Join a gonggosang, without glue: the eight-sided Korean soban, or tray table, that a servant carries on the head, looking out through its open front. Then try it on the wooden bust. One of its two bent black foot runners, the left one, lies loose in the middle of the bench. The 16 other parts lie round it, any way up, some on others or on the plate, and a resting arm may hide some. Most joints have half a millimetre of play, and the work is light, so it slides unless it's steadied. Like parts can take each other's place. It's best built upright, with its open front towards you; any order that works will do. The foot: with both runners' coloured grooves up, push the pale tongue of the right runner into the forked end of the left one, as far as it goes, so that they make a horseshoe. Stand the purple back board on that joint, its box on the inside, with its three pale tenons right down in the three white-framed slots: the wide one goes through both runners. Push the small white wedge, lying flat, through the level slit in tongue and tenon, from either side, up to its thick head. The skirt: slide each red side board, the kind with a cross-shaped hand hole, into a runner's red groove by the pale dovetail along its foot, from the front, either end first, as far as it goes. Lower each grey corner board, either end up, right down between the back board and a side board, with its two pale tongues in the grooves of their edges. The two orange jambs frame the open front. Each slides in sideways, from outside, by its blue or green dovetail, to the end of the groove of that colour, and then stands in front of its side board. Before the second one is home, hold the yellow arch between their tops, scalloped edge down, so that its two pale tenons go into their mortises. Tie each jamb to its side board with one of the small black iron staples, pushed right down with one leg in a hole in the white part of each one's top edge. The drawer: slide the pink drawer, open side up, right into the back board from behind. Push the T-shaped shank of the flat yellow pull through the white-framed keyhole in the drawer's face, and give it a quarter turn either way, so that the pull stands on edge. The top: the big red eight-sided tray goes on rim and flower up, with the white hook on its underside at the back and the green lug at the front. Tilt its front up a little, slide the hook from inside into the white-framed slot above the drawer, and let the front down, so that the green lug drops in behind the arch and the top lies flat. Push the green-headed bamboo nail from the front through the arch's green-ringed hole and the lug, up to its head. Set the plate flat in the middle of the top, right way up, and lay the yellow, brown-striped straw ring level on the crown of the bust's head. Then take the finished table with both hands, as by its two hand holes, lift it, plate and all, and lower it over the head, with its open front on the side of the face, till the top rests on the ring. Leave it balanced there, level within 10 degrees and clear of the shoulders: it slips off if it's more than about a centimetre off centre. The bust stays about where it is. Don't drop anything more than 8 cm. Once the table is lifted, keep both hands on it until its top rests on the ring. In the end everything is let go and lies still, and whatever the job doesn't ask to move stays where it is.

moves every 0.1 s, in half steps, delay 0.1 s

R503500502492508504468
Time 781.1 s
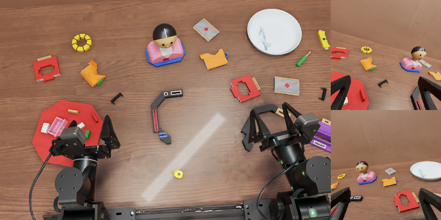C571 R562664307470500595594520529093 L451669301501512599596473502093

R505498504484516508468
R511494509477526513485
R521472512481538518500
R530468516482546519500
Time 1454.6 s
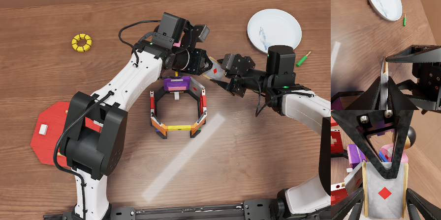C571 R533684344420541543532469590058 L529677345577563514561436453009

L498502499498502499491
L498500499498502499491
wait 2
R500500500500500500528
R500500500500500500528
R500500500500500500522
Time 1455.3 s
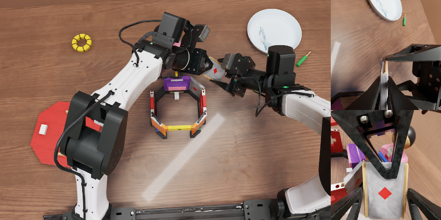C571 R533684344420542543532469590073 L529677345577562514560436453009

hold
hold
hold
R510490497
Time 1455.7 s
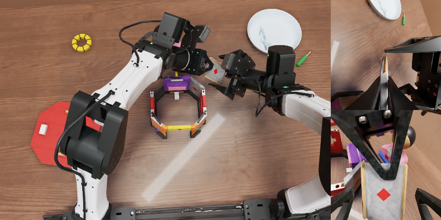C571 R533684344420542543532469590084 L530678345577562513560435453009

R521478493504502498500
R527474488
R531478486
R538488481
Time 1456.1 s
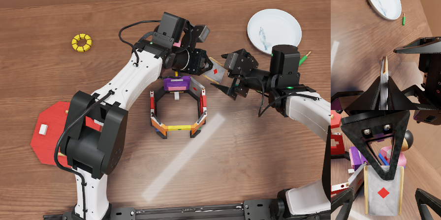C571 R535680342420541544532468589084 L529678345577562513560435453009

R540490478
R530492485 L494470495503502505491
R515494494 L489442488506506512491
R505502497 L488420493514508514491
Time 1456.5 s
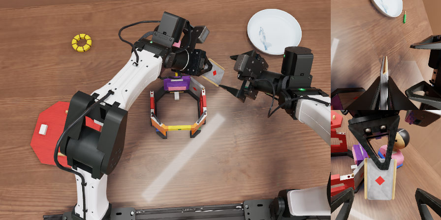C571 R540678340420541544533468589084 L529677343576565510561435455009

R505506497 L473406504523508519491
R505506497 L455404505524508524491
R507506498 L444404509526508526491
R490482490494498498500 L431412506532510531491
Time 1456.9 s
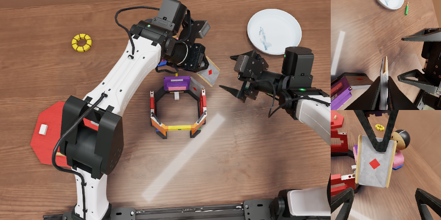C571 R540678340420541544532467589084 L524668341568573505566441454009

R474456482491496495500 L423428497531514538491
R477448494 L444448496526512528491
R459440500505496497500 L449460500527512527491
R445452489500498497500 L441474494523512529491
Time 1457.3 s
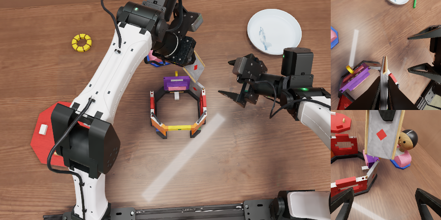C571 R538675335419545539529474592084 L515661340557582507571455446009

R433458478494498498500 L433478491521512532491
R436474477490500497500 L429486490521512532491
R437496476484502498500 L430498485517512534491
R437512476482504496500 L429510477511512534491
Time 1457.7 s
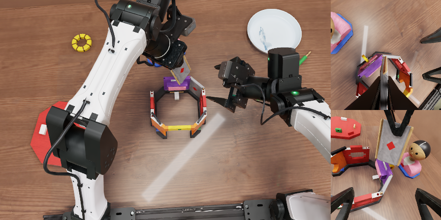C571 R527672329418548532523477594084 L507662339545589507574468441009

R457510486486506499500 L443516475508510529491
R471524492486506499500 L448520482508510529491
R479538494484504498500 L453516485510510529491
R477546490481500498500 L456512488513510528491
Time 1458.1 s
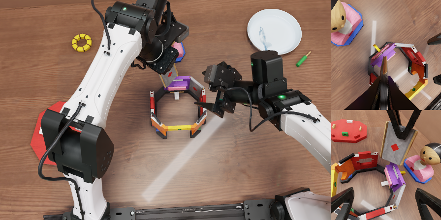C571 R520673325418549528522482596084 L500666337533594507574479436009

R481550492481500498500 L460508489513510526491
R485542496484502498500 L469500494511508519491
R490530497490502497500 L472502493511508519491
R493522499491502498500 L476504491509506520491
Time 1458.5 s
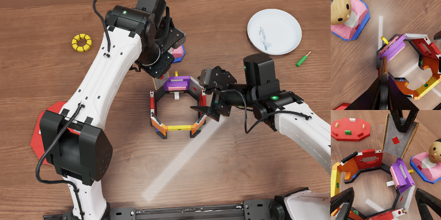C571 R518677324417551525521487597084 L496668336524597509573488433009

R494520501492502497500 L475506490509506520491
R494520501494504498500 L481500492509504517491
R494520501494504498500 L489494494510504510491
R496516502494502498500 L501488498511504506491
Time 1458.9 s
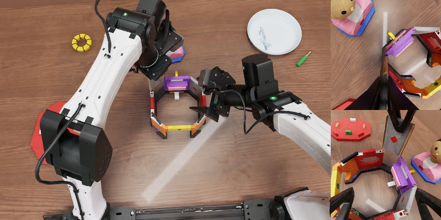C571 R517678324417551524521488597084 L494671336518598509573493432009

R499512502494502498500 L508486499510502503491
R500504503 L508486496509502505491
L507486495508502503491
R499496502 L502488497508502503491
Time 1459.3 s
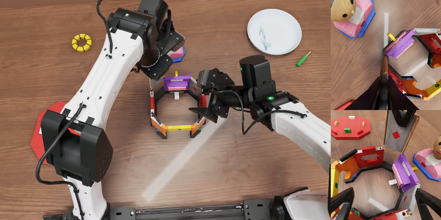C571 R517680324418553524522491597084 L494671336517598511572495431009

R499496502 L501488498508500503491
R498494503 L500488497508500503491
R498494503 L500486497508500503491
R498494503 L499488494506500502491
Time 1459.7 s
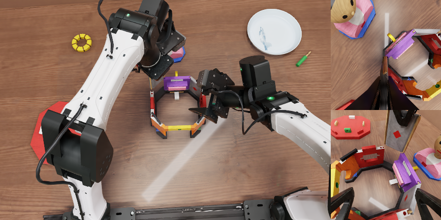C571 R517681324418553523522491597084 L495670336517598512572496431009

R499494504 L499492494
R499494504 L498500496
R499494504 L498506496
R499494504 L500506497
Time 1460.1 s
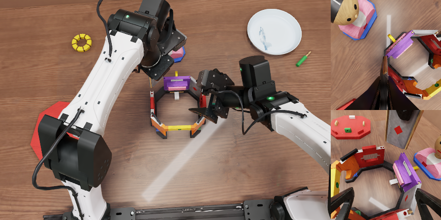C571 R517681323418553523522491597084 L495668336516598515572498430009

R499494504
R500496503
hold
hold
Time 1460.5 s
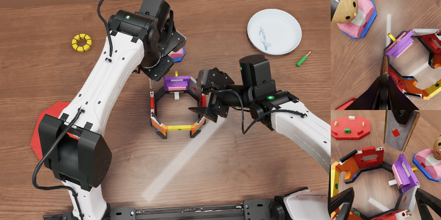C571 R517680324418553524522491597084 L494669336516598514572498431009

hold
L501504498
L501506498
L502508497
L502506497
L501504498
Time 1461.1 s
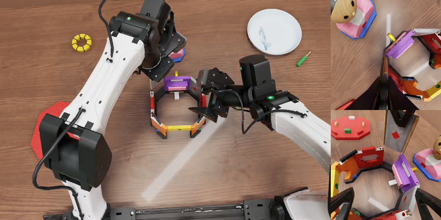C571 R517680324418553524522491597084 L495670335516598514572498431009

L500500497
hold
L498496499
L500494500
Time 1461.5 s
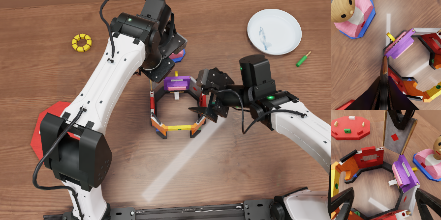C571 R517680324418553524522491597084 L495671335516598514572498431009

L500496500
L500496500
L500496500
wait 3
L500502500
L500504500
L500508500
L498510499
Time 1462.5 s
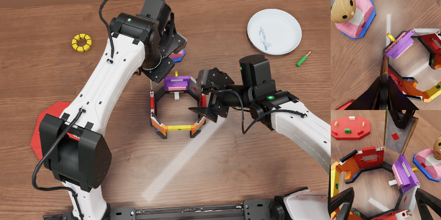C571 R517680324418553523522491597084 L495671335516598514572498431009

L498510499
L498512499
L498514499
L498516499
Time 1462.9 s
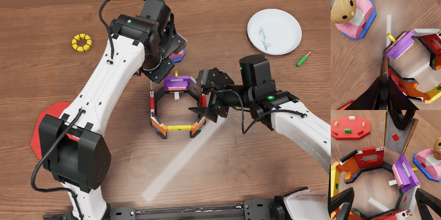C571 R517680324418553523522491597084 L495671335516597515572499431009

L498518499
L498522499
L498524496
L498526496
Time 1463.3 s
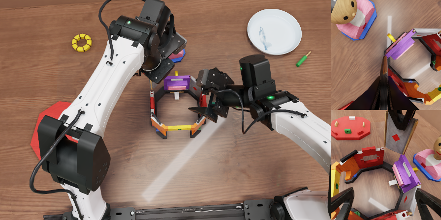C571 R517680324418553523522491597084 L495671336516597517572500431009

L498526496
L498526496493502502491
L498526496493502502491
L500526497493500502491
L500500500500500500491
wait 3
L497498500497498500491
L494494501494496501491
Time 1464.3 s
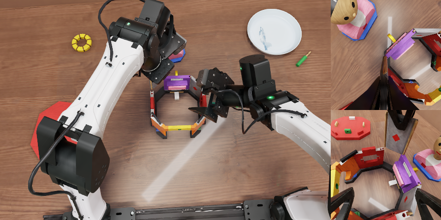C571 R517680324418553523522491597084 L495671336517597517572500431009

L493490502493494499491
L498486509494492498491
L503488512495494496491
L504494514497496498491
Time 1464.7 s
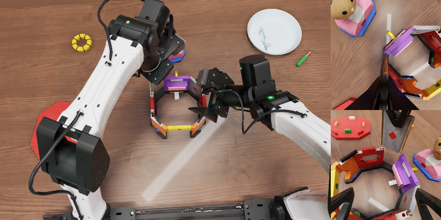C571 R517680324418553523522491597084 L494670334516598514573498432009

L503498512
L501496511
L501496511
L501498508
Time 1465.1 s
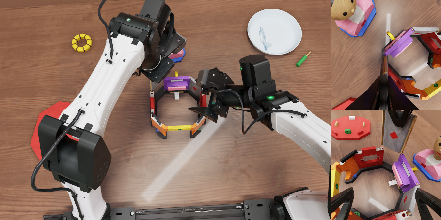C571 R517680324418553523522491597084 L495670335516598514574497432009

L499500507
L499500504
hold
hold
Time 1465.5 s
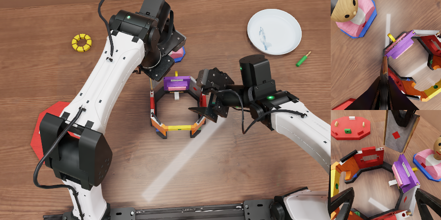C571 R517680324418553523522491597084 L495670336516598513574497433009

hold
L498504496
L497506495503504500491
L497506495
L496508492
L497504490
L496502492
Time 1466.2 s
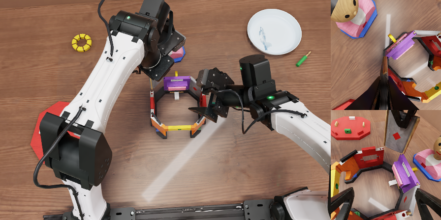C571 R517680324418553523522491597084 L495670336517598514574497433009

L496500492
L496500492
L497498490
L498498493
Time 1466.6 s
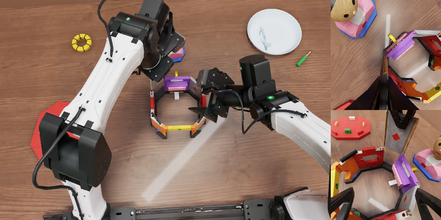C571 R517680324418553523522491597084 L495671336517598514574497432009

L498498496
hold
hold
L500494500
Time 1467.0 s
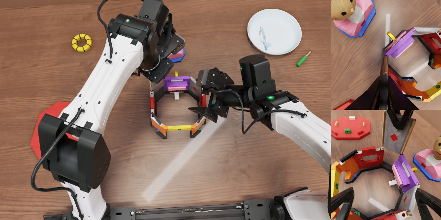C571 R517680324418553523522491597084 L494671335517598513573497432009

L500494500
L500494500
L500496500
hold
hold
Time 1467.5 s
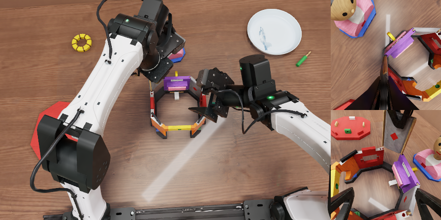C571 R517680324418553523522491597084 L494671335517598514573497432009

hold
L502502501
hold
L502504501
L500506503
L500508503
L500510503
L502508501
L502506501
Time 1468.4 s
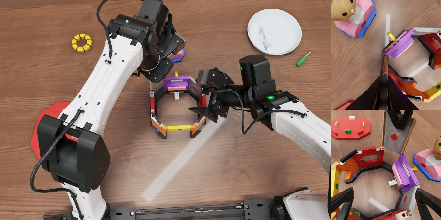C571 R517680324418553523522491597084 L494671335517598514573497432009

L500504503
L499504502
L500504503
L500504500
hold
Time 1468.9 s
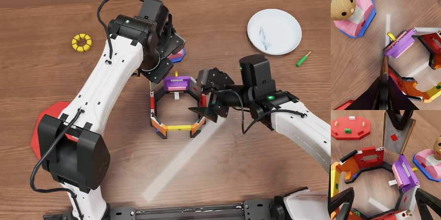C571 R517680324418553523522491597084 L494671335517598514573497432009

hold
hold
hold
L502504501
L503504500
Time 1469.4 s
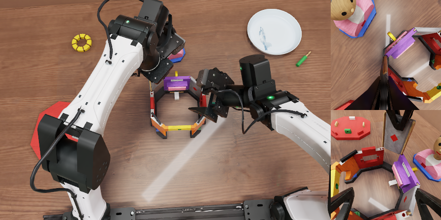C571 R517680324418553523522491597084 L494672335517598514573497432009

L503506500
L503506500
L503506500497502500491
L503506500
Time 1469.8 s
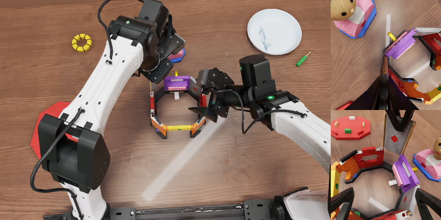C571 R517680324418553523522491597084 L494672335517597514573497432009

L503506500
L503506500
L503506500
L503506500
L503506500
L503504500
L503506500
L502504501
L502504501
L502504501
hold
L503498502
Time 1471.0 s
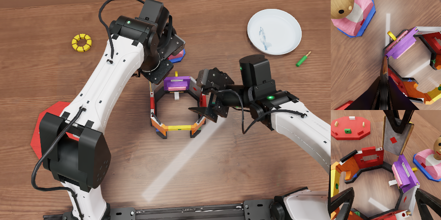C571 R517680324418553523522491597084 L494673335516598513573497432009

L503496502
L502496501
hold
hold
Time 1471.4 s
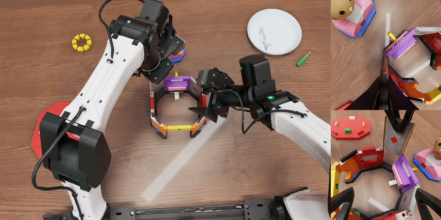C571 R517680324418553523522491597084 L494673335517598513573497432009

hold
L502502501
L500504500
L500506500
L500508500
L500510500
L500514500
L500512500
L500514497
L500514497
L500514497
L500514497
L500514497
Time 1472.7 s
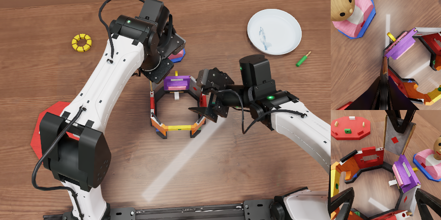C571 R517680324418553523522491597084 L495673336517598514573497432009

L498514496
L498510496
L498506496
L500502497
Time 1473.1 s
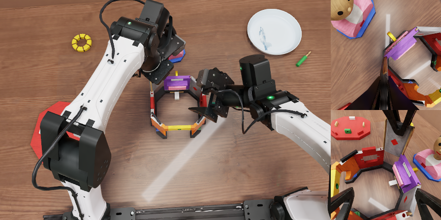C571 R517680324418553523522491597084 L495674336517598514573497432009

hold
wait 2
L498506499
L498512499
L498512499
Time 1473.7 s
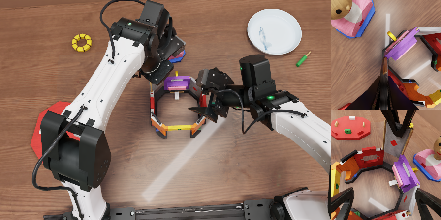C571 R517680324418553523522491597084 L495675335517598513573497432009

L498510499
L500512500
L498512499
L498512499
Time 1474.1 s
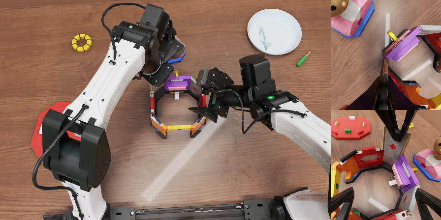C571 R517680324418553523522491597084 L495678335517598513573497432009

L498512499
L498510499
L497510500
L497512500
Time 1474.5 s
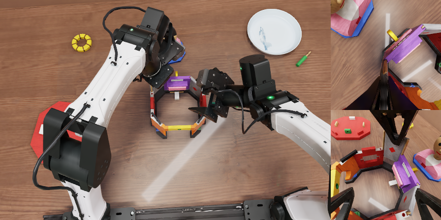C571 R517680324418553523522491597084 L495680335517598513573497432009

L497512500
L497514500
L497516500
L497514500
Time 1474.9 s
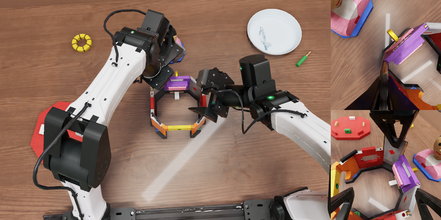C571 R517680324418553523522491597084 L495682335517598513573497432009

L497514500
L497516500
L497518500
L496518499
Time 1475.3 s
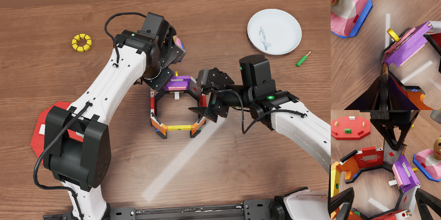C571 R517680324418553523522491597084 L495684335517598514573497432009

L497520500
L497518500
L497520500
L497522500
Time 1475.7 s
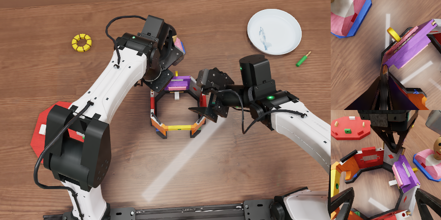C571 R517680324418553523522491597084 L495686335517597514573497431009

L496520499
L496522499
L497522500
L496520499
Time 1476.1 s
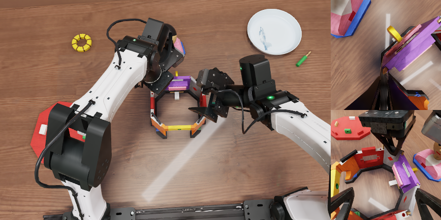C571 R517680324418553523522491597084 L495689335517597514573497431009

L496514499
L497508500
L497506500
L497508500
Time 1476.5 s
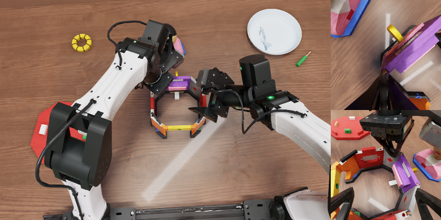C571 R517680324418553523522491597084 L495690335517598514573497431009

L497508500
L497506500
L497504500
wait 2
L498502499502500501514
L498502499502500501512
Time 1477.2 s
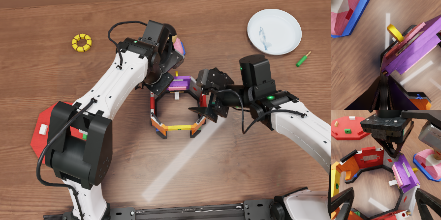C571 R517680324418553523522491597084 L495691335517598514573497431010

L498500499500500500509
L499496502
L500494503
L500494503
R501484508493506505500 L501470511507500498500
R505468517484510510500 L503444518512500497500
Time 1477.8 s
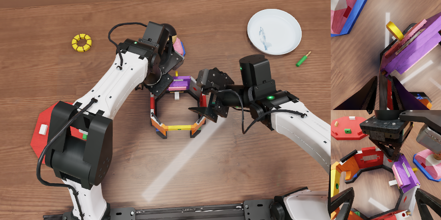C571 R517680324418553523522491597084 L494692335517598513572497431020

R506462515472514513500 L503438518512500497500
R510464513462520516500 L502434517514500496500
R513470506456522516500 L498432512512500497500
R518472504454524517500 L497428508511500496500
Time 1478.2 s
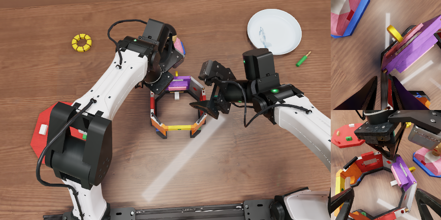C571 R518677325418552522527502596084 L495690335517598513572497431020

R522466507454524517460 L495416509514498496500
R524462509454524517460 L494410508514498496500
R524458509456524516476 L476416499507488501533
R525460507456524516495 L457424494503478505533
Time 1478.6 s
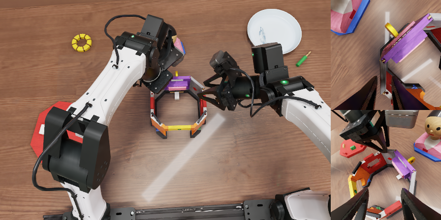C571 R523673325417553518539531587044 L494684333516598512572496431029

R522464507460522515500 L438442481498472509516
R521466509466520514500 L429454474495470509500
R519468508469518514500 L425464466493470509500
R512478507478512511500 L442470474497476508500
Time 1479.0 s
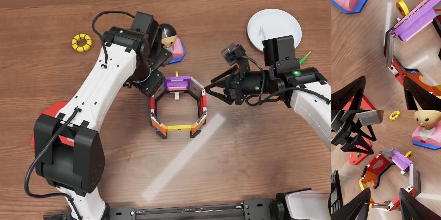C571 R527669326416552517546550573041 L485680329510599506579495439053

R512478507478512511500 L438478469495478509500
R513480506474512510500 L430480460493478509500
R518476506471514510500 L415480453490474510500
R514478508480512509500 L432478466495478509500
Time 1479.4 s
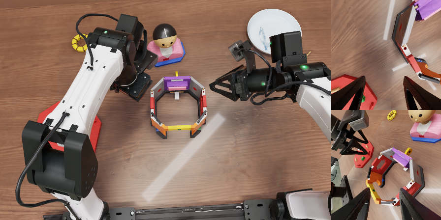C571 R529667326416551516548559564041 L478679325507600501584495446053

R514478508480512509500 L433482465495482509500
R516476505474514510500 L430488460493482509500
R519474508471516510500 L418490452490482510500
R521474509471516510500 L414494454491480511500
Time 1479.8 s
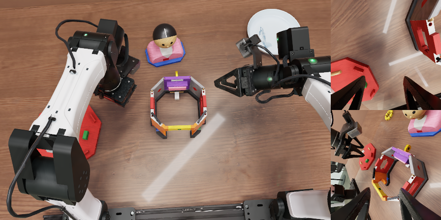C571 R533664326415551515551570551041 L465679320504600494590494457053

R520474511471516510500 L415500453490482513500
R518476509471516510500 L416502451490482513500
R518476509473516512500 L422516456487480513500
R517476508472516513500 L427526460487478513500
